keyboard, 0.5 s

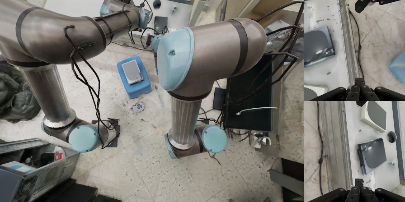R 73 737 543, 14 75 65, 28 -66 70, 0. L -83 736 611, 26 97 0, -37 10 -92, 1. Camera 838, 0 99 16, 100 0 0

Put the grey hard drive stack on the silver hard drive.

R> d39 f11 w97 k1 q10 l1 L> d47 f12 w68 k3 q11 j1 x1
